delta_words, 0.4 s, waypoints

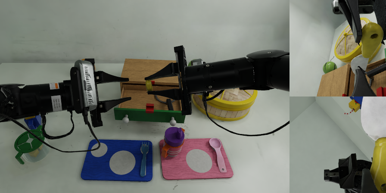R 20 269 334, -92 34 19, 12 72 -68, 26. L -45 282 333, 89 20 41, 13 75 -64, 36. Camera 520, 1 67 74, 100 -1 0

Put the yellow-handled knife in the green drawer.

R right 0 tipaway 0 close 12 L right 50 down 12 away 26 tipnear 1 tipright 1 open 1
